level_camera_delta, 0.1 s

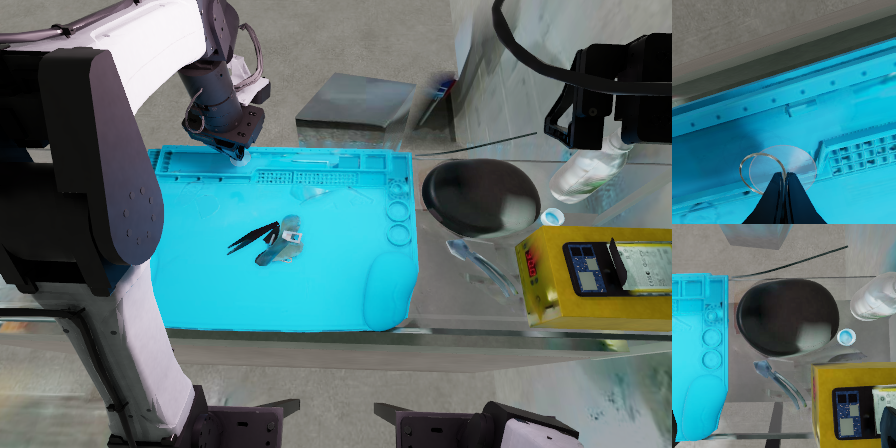R 235 247 205, 0 89 46, 100 2 -4, 98. L -162 500 355, -1 100 2, 95 1 -32, 3. Camera 550, 0 91 41, 100 0 0

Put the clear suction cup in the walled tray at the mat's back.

R500500500 L496523501498496500497
